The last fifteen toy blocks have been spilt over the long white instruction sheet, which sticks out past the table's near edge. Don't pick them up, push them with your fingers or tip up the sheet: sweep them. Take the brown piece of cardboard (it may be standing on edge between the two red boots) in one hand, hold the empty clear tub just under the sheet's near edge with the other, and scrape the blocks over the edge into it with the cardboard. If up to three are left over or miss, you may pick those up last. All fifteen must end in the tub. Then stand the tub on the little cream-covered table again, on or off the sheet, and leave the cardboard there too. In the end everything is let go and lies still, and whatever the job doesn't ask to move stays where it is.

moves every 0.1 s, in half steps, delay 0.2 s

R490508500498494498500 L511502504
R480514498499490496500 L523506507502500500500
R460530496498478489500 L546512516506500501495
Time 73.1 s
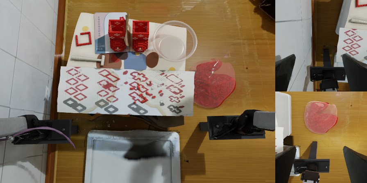C579 R614605321501588548600498502087 L389607317498589546600501502087

R444536492499468485500 L564512524510498502495
R435538486500460482493 L575506522512496502494
R437538487501460478494 L574502520514492503500
R439540489499460477493 L572502519516490503494
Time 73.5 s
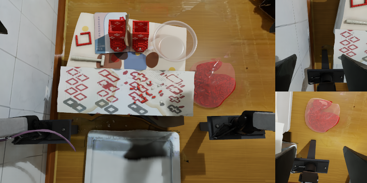C579 R605613320497589545598495518085 L400612321500589546600502497081

R441542490499460475500 L571504521514490503500
R442542492501460478495 L569504521514490501494
R443542490501460478500 L568504525516490501500
R443540490501460478495 L570510527514488503494
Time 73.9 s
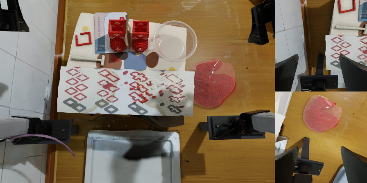C579 R592621319495591541590486541077 L413614324499586551600504495074

R443540490501458478500 L572512527512490502500
R442542494501458478495 L571518531510490502495
R442548496501458478500 L569520533510490502500
R439552497499458475495 L571518533510490502494
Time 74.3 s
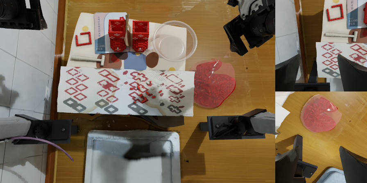C579 R581628317495592539576479561072 L426616328498583556600506495067

R442556496497458475500 L573518534512490502500
R439554497497458475495 L574514536514490503494
R441554498497458477500 L574506536516492501500
R439554497497458477495 L576500539516492501494
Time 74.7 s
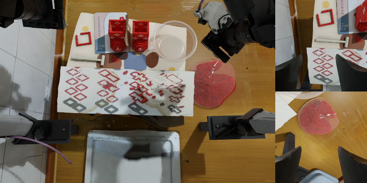C579 R570635316495593536560474575067 L437621332497582557600508495061

R440554495497458477500 L579492543519492498500
R438554495499456477495 L581492544521492498494
R437554497499456477500 L581494542519492498500
R437554497497456477495 L581494542519494498495
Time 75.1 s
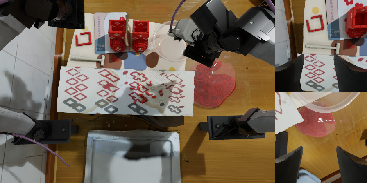C579 R557645315496594533536471588061 L452626337494580560599511494053

R437554497497456477500 L581494544519494498500
R436544501500458480500 L581494542519494498494
R435532507503460484500 L583496542519494498500
R452510512506472493500 L583496540519494498494
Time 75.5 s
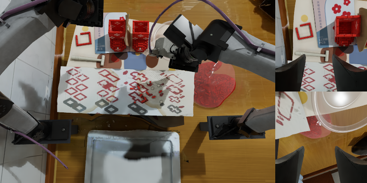C579 R548656312502596527512473596057 L465630342493577564599513494047

R470498514507482497500 L583498540519494498500
R485488515506490499500 L582500538519494498495
R485488513506494501500 L576500535516496499500
R485490511506496501500 L552496525513494499500
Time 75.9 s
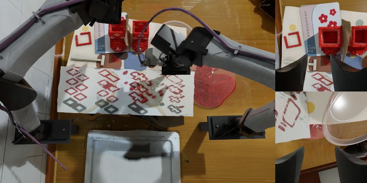C579 R544659312503596527501473596057 L477632346493573568599514494040

R488492510506496501500 L537504520510494500500
R490494508 L529508518508494502500
R493496505 L527514516508496502500
R495498503 L524510513506496501500
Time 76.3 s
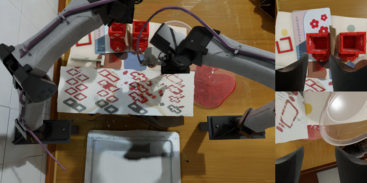C579 R543658313502596528500472596057 L485635350492572569599516495038

L516508510504496499500
L514504509506496499500
L510504508506496499500
L510508508504496501500
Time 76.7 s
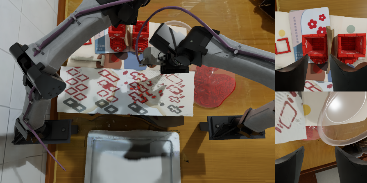C579 R542657314502596530499470596057 L487640351490572569598519495038

L510512508
L512514509
L511510506504498501500
L509508506
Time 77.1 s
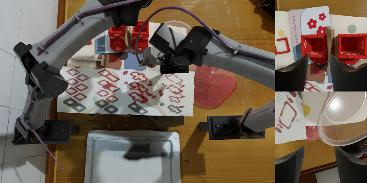C579 R542657314502595530499470596057 L488642351489572568598520495038

L507508504
L507504504
L507498504
L507498504
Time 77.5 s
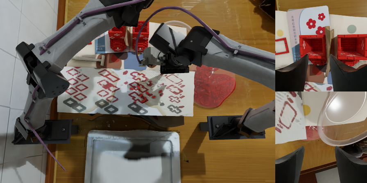C579 R542657314502595530499470596057 L488643351489573568598520495038

L507498504
L507496504
L505494505
L503492505
L501492504
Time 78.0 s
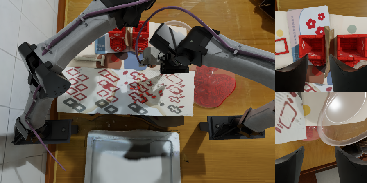C579 R542657314502595530499470596057 L489644351488572568598521495038

L502494502
hold
hold
hold
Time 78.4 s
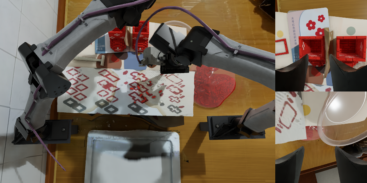C579 R542657314502595530499470596057 L489643352488571569598521496038

R500506502 L502504500
R499514504 L504508501
R500532510498496500500 L510520502498500500500
R504548511 L512530501
R513546505495496493500 L510526500
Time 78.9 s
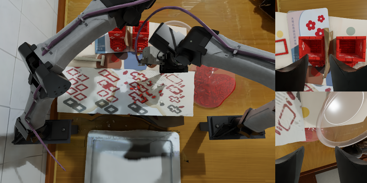C579 R540658315500595531500469595057 L489643352488571569598520496038

R523552499492496490495 L507530497493502503500
R522548503493496492495 L501536494493502505500
R522548503493496492500 L501542496492502507500
R524546501491498492500 L499536494493502505500
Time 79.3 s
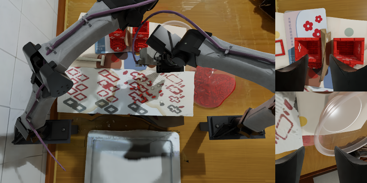C579 R538663317498595532497468595053 L491646353488571569598520496038

R523542499491498494500 L499538494491502506494
R523538499493498494500 L497540493491502506494
R523536497493498494500 L497540493491502506500
R522536494491498494500 L497532493493502505500
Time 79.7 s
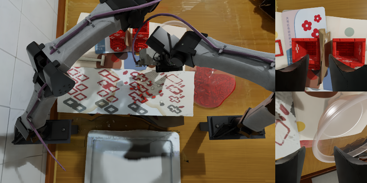C579 R538667319498594533496467594052 L491649353487572568598521496034

R522538494491498494500 L498530491493502505500
R524534495491500494500 L496530491491502506500
R524528493491500494500 L496530491491502506500
R522524490493500494500 L496526491493502505500
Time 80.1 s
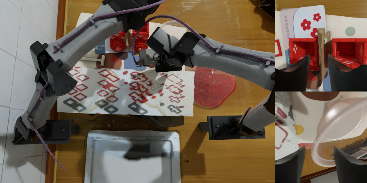C579 R538669320498594533495467594052 L491651353486572568597522496033

R522522490493500494500 L499514494
R522522490493500494500 L497508493
R521520490493500494500 L495508493
R516516491493500496500 L497506493
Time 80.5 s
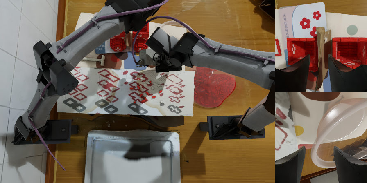C579 R539670320499595532494468594052 L491654353485573566597524496033

R509510496 L499498496
R505506495 L501496496
R503504497 L500494498
R503502497 L500490500
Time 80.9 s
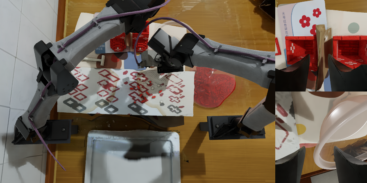C579 R541672319500595530494470595052 L490656352484574565597525495033

L500488500
L500488500
L500488500
L500488500
L500488500
L500490500
L500490502
L500494500
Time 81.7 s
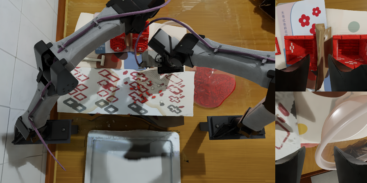C579 R541673319500596529494471595052 L491656352485575565597525494033

hold
hold
hold
R500498500502500500460 L500502500500500500467
R500498500502500500460 L500502500500500500467
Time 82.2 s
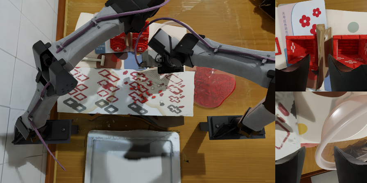C579 R541673319500596529494471595052 L491655352485574565597524494033

R500498502502500500464 L500506500498500502486
R497496503502500500487 L500512500
R496496501502500502491 L500510502
R496496501502500502492 L500510500
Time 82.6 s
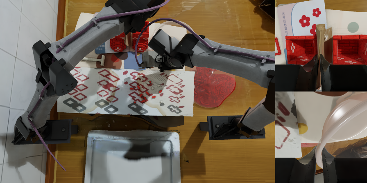C579 R541673319501596529494471595009 L491655352485574565597524494004

R496496501500500502492 L500510500
R498496502 L500510500
R498496502 L500510500
R496496501 L500510500
R496496501 L500510500
R498498502 L500510500
R496498501 L500510500
R498498502 L500510500
R498498502 L500510500
R498498502 L500510500
R496498501 L500510500
R498498502 L500508500
R498498500 L500508500
L500508500
L500508500
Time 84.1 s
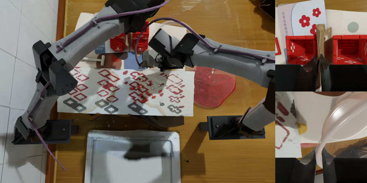C579 R541673319500596529494471595009 L491655352485574565597524494004

L500508500
L500508500
L500508500
L500508500
L500508500
L500508500
L500506500
L500506500
R498488498 L498496500
R499476494 L497486497502498498496
R499452485 L495460495506498493496
R498432481 L490434492510500490496
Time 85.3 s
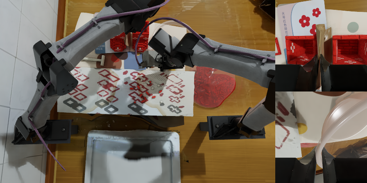C579 R541672319501596529494471596008 L491655352485574565597524494004

R486432470507502504492 L486410487513498486496
R475440462511502506492 L485386485516498483496
R471462443509504504492 L485364485521498478496
R471478435508508502492 L484354480523498476496
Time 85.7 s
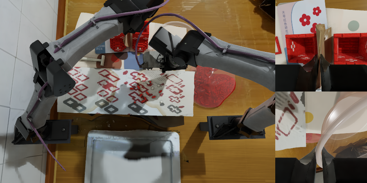C579 R541665314501597526492474596008 L490654351486575565597524494004

R472486431508510502492 L486366460521498478496
R476488431508512500492 L488384440518498481496
R478486432510512500492 L490406422517498485496
R477486434512512501492 L491414416517496485496
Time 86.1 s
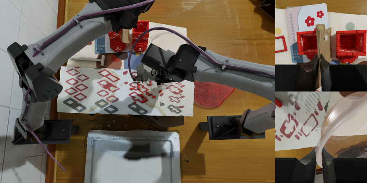C579 R535663301499597525490475596008 L488642348491572569598517494004

R475486435514512501492 L486418419517496485496
R474486437514512501492 L483420425517498485496
R472486439514512503492 L485436436515510487496
R470490440512514502492 L490450443515520489496
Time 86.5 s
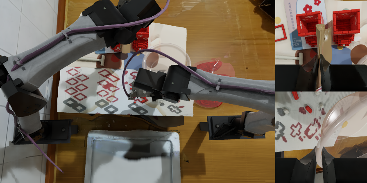C579 R531662287500597524490476597008 L489637334495572569598515491004

R470496438512514501492 L491468445509532494496
R470502438513512499492 L494482443504544499496
R471506437511512496492 L496488442502550502496
R471506437511512496492 L498490440502554502496
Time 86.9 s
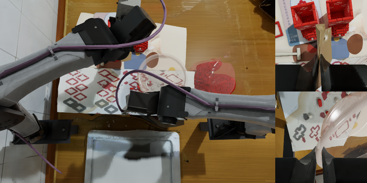C579 R525660272499597525492475596008 L490638324508570571597511479004

R468506438513512499492 L501490439502556502496
R469506436512512501492 L503490439502558502496
R469508436512510501492 L505492440502558500496
R467508436512510501492 L505494440502558500496
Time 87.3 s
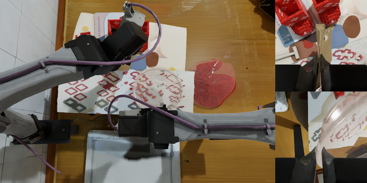C579 R520660259500597525493475597008 L491643316523573565588513453004

R467508436512510501492 L505494438500558500496
R467510436512510501492 L507494440500558500496
R467510436512510501492 L509498447500552498496
R465512435512510501492 L508502455500544500496
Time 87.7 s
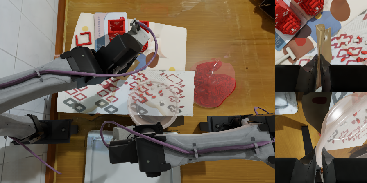C579 R515659246500597525494475597008 L492649308537576553571514431004

R465512433512508501492 L505510466500530502496
R465514433512508501492 L503516478499520504496
R469524436512508502492 L501514486499512504496
R472532439512508502492 L500518492499508504496
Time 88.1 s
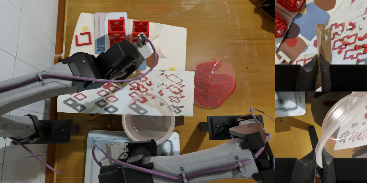C579 R511659235501596526495474596008 L492653304542579544559513420004

R481546447510508500492 L500508492
R483558454510506500492 L497500493
R488572461510506500492 L497500493
R493582464510506500492 L497500495
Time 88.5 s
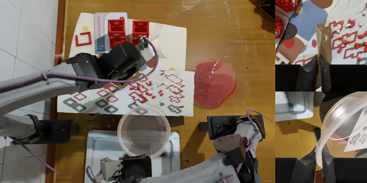C579 R507662223501596527497473596008 L493656303542581542556514418004

R493588464510504500492 L497500495
R503592468511504498492 L497500495
R508600473511504496492 L497500495
R511604478511504494492 L495500493
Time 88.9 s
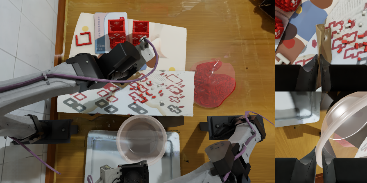C579 R504673215499596527498473596008 L493656303542580542555514418004

R514608491512504492492 L495500493
R516612501512504492492 L495500493
R519592528512504492492 L495500493
R520572549512502492492 L495500493
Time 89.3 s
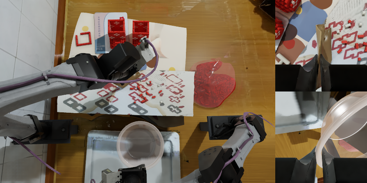C579 R503685210498596527499473596008 L493656303542580542555514418004

R519546565512502492492 L495500493
R515524575511502494492 L495500493
R507506573511500498492 L495500493
R502492558508498502492 L495500493
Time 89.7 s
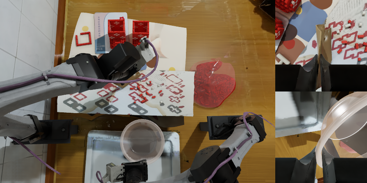C579 R506696216503596528499472596008 L493656303543580542555514418004

R496480546507496506492 L495500493
R494480540507496506492 L495500493
R496484538507498504492 L495500493
R498488538509500504492 L495500493
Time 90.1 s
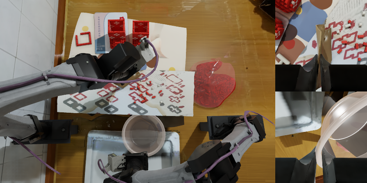C579 R507696221504596528499472596008 L493656303543580542555514418004

R500490539509500504492 L495500493
R500486539509498504492 L495500493
R498484538509498506492 L495500493
R497486532509498506492 L493500492
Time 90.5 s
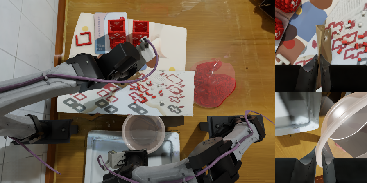C579 R507696224504596528498472596008 L493656303543580542555514418004

R499486526509500504492 L495500493
R499488522509500504492 L493500492
R497490522509500504492 L493500492
R499490522509500504492 L493500492
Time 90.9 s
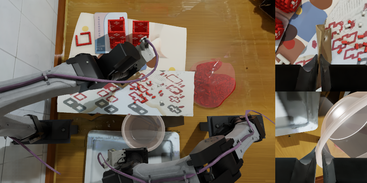C579 R507696226504596527498473596008 L493656303543580542555514418004

R499490522509500504492 L493500492
R498490520509500504492 L495500493
R495492513507500504492 L493500492
R496496507 L493500492
R499500504 L493500492
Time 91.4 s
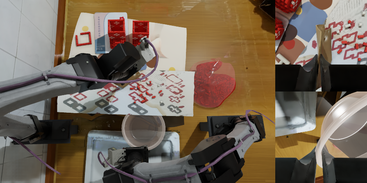C579 R507695228503595530498470595008 L493656303543580542555514418004

L493500492
L493500492
L493500492
L493500492
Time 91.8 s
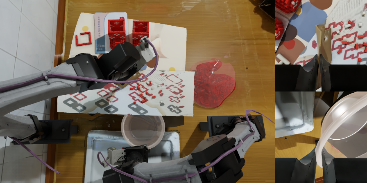C579 R507694229502595532498469595008 L493656303543580542555514418004

L491498492500500498496
L490496490503500497496
L490494490503500495496
L488494487503500495496
L490494490
L492494490
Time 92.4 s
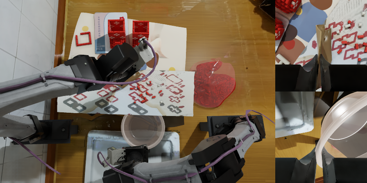C579 R507694229502595532498468595008 L493656303545578543555514418004

L494494491
L494494491
L492494490
L494494491
L493494492
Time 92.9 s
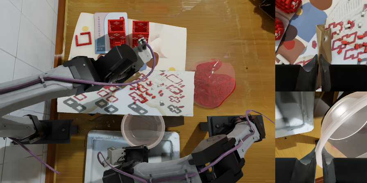C579 R507694229502595532498468595008 L493656303545578543555514418004

L495494495
L497494497
L498494498
L498494500
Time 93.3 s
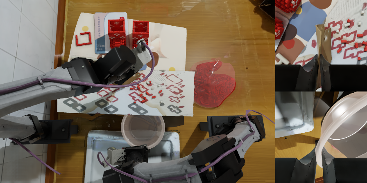C579 R507694229502595532498468595008 L492656302545578544555514418004

L498494500
L500494500
L502494502
L502494502
